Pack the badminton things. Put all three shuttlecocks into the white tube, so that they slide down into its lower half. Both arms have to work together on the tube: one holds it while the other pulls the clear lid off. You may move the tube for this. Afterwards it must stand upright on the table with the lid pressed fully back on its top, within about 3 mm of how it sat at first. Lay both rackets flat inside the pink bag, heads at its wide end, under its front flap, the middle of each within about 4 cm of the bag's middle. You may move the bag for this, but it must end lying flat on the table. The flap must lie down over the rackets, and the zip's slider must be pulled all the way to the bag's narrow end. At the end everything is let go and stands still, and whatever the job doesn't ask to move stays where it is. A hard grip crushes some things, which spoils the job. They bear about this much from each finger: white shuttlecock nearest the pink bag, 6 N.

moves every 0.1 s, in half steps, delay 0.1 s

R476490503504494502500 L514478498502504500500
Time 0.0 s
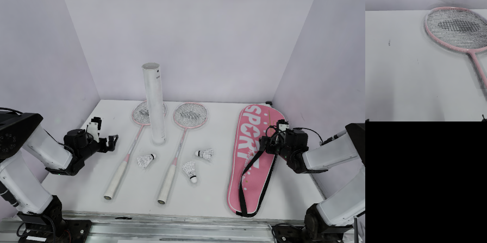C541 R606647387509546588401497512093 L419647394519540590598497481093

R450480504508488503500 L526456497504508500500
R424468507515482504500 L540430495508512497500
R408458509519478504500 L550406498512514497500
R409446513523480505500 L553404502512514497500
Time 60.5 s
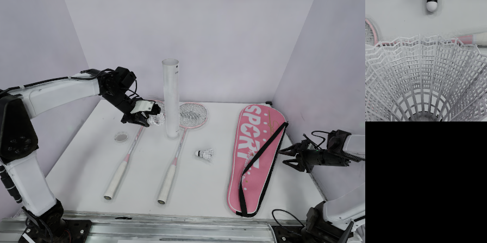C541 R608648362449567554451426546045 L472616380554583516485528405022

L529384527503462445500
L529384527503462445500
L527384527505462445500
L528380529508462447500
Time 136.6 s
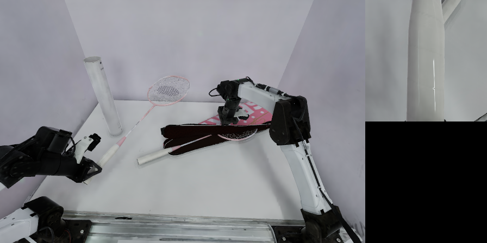C541 R557650409500599515482485597002 L430632338539581543585486449024

L492500483514548484490
L498502480516552484490
L504498479518554480490
L506496481519554478490
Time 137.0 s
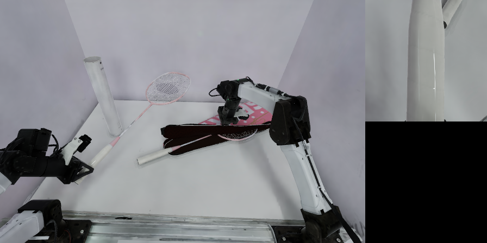C541 R557650409500599515482486597002 L423635338545579541579486441024

L506492483521552475490
L506488483525552475490
L506484485529550472490
L505480489531546470490
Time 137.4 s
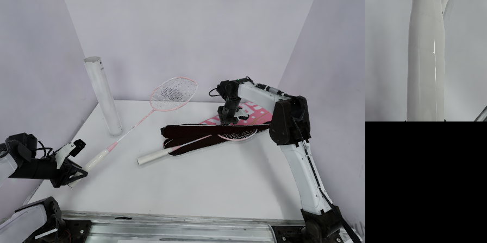C541 R557650409500599514482486597002 L417640336555577534569482430024

L503474496533542470490
L500466502535540474490
L495460509536536478490
L488456518531538488490
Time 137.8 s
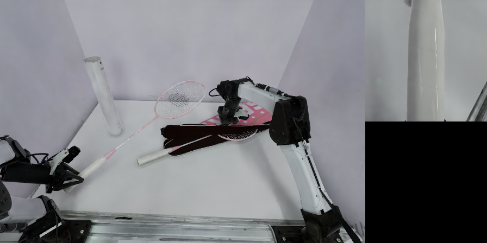C541 R557650409500599514482486597002 L414643334567570525553478418024

L485458522522540497490
L484464520511542509490
L482472514500542516490
L485478506492542521490
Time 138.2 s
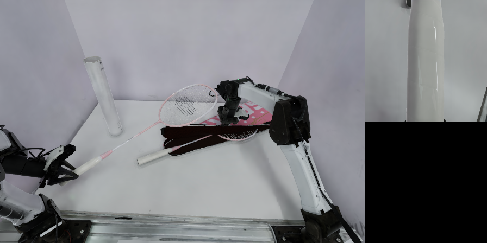C541 R557650409500599514482486597002 L409642338566574517537489408024

L482480504487542522490
L493484505483540522490
L503484508483540522490
L531486524485516512490
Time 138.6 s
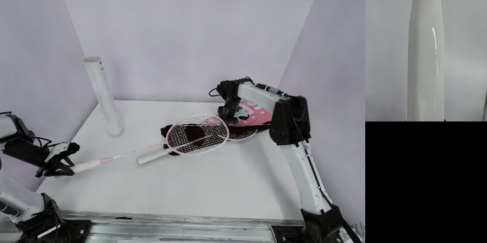C541 R557650409500599514482486597002 L404644341554584500517490402024

L551484540488492503490
L563486559494470497490
L555482556497466492490
L567480552499470490490
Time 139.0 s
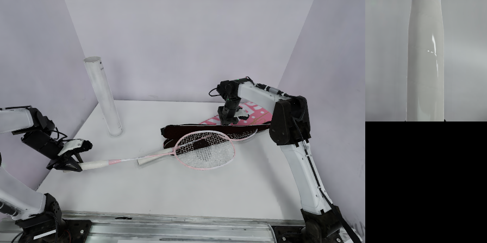C541 R557650409500599514482486597002 L411646347546589497518488402024

L582478545500476486490
L602478542502484484490
L589478534502484482490
L588478530502482482490
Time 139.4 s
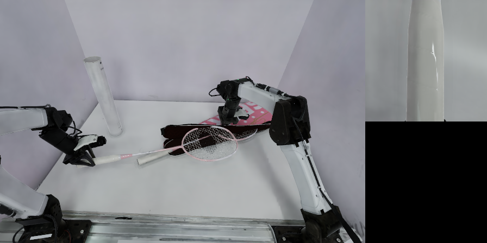C541 R557650409500599515482486597002 L421647352544590499521489403024

L594476527502480480490
L604476530502480480490
L590472531504478479490
L590472531504478479490
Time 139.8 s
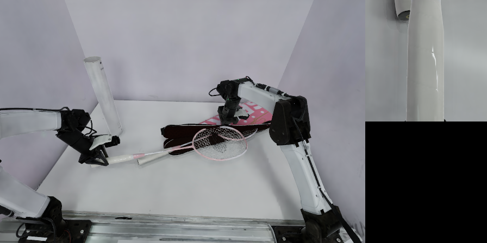C541 R557649409501599515482485597002 L433648353544590498522488403024

L594472531506480479490
L605472534506478479490
R500502496 L583470536508478479490
R500502496 L585474536506478481490
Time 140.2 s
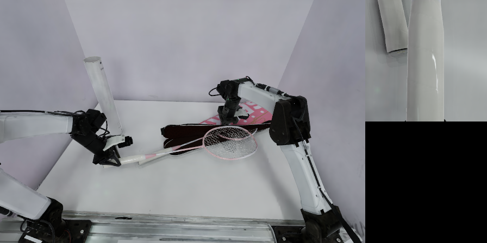C541 R557649409501599515482485597002 L445649353545589500523488403024

R500502496 L587478534504480481490
R500502496 L595478535506480481490
R500502496 L601480534506482483490
L594478531506486483490
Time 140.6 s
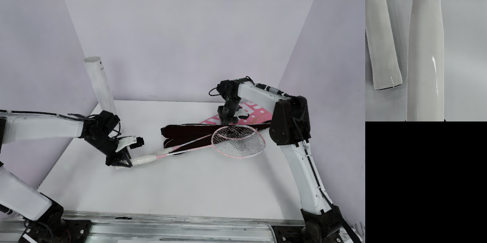C541 R557649409501599516482485597002 L456651353546589501526487404024

L588478528504490485490
L576472527504492485490
L567468524506496485490
L561464521506500485490
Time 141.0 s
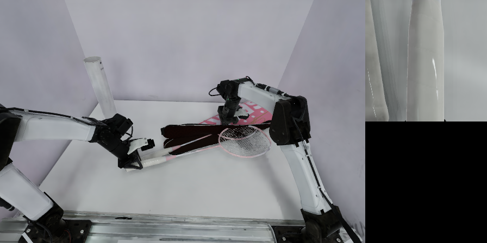C541 R557649409501599516482485597002 L464653352546589501529486405024

L554466518507502487490
L551466518505504487490
L546468515505506487490
L544468511505506487490
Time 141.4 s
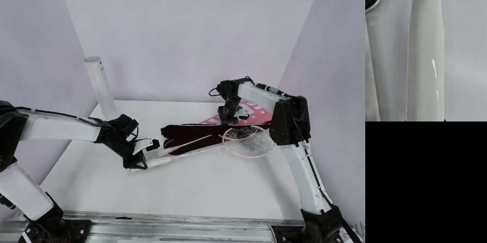C541 R557649409501599514482486597002 L468654352546589500528486405024

L545468509505508487490
L545468509505508487490
L542466511505506487490
L534466514505504487490
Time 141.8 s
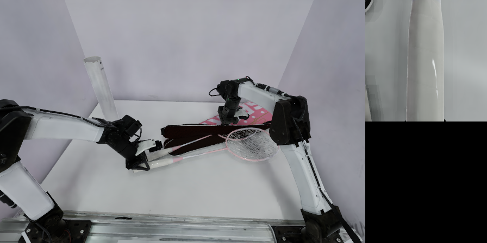C541 R557649409501599514482486597002 L470654351545589499526486404024

L530464515505504487490
L530464517505504487490
L530464517505504487490
L528466515505504487490
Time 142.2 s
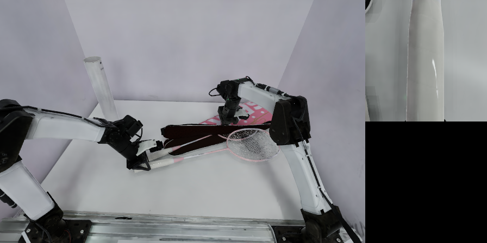C541 R557649409501599514482486597002 L471654352546589500526486404024

L523470509503504488490
L516480500501504490490
L511488495499504492490
L510490497499502494490
